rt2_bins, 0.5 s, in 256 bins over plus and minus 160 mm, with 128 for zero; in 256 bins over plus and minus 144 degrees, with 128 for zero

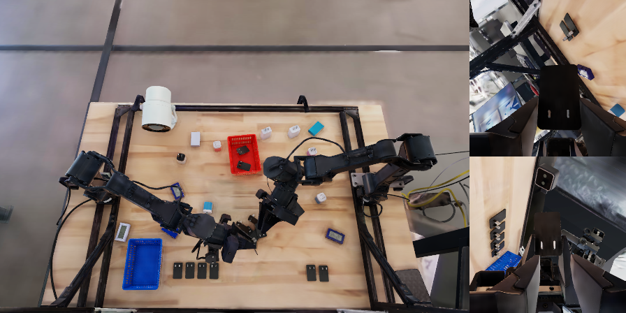R -141 -70 175, -78 49 -39, -56 -25 79, 23. L -180 -36 153, -21 -92 -32, 60 14 -79, 29. Camera -302 15 1041, 41 -1 -91, 0 -100 1

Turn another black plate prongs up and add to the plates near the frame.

0 108 143 114 131 128 127 183 128 128 128 128 128 128 181
